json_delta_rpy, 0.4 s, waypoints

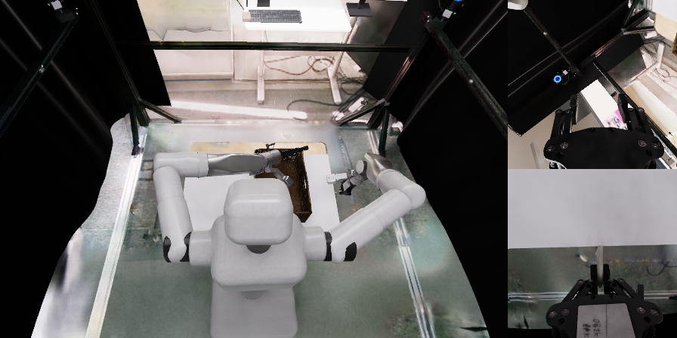R 384 -455 37, 0 16 -99, 100 0 0, 6. L 460 -201 314, 47 -83 -32, 32 49 -81, 50. Camera -178 34 1276, 49 -3 -87, -1 -100 2

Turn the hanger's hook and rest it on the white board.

{"right": {"position": {"x": 0.4, "y": 5.6, "z": -7.8}, "rotation": {"roll": 0.0, "pitch": -0.1, "yaw": 0.1}, "grip": 0.00}, "left": {"position": {"x": 0.1, "y": 0.0, "z": 0.0}, "grip": 0.72}}
